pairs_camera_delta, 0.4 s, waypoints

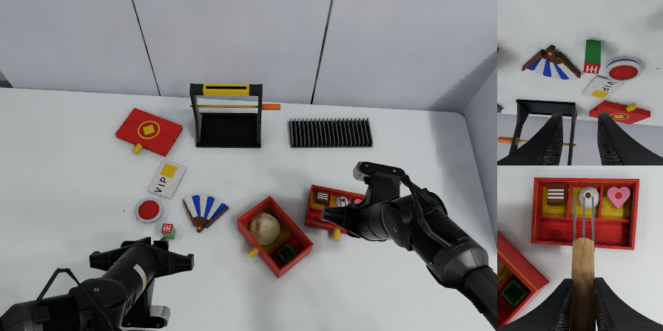R 198 106 735, -6 18 98, 98 19 2, 16. L -163 140 712, 9 -18 98, -100 -1 9, 25. Camera 827, 0 -50 -87

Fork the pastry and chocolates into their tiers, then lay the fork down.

R: position x=-24 y=-50 z=+28 rotation rx=+10.1 ry=-8.5 rz=+1.1 grip=-16 | L: position x=+0 y=+0 z=+0 grip=+1
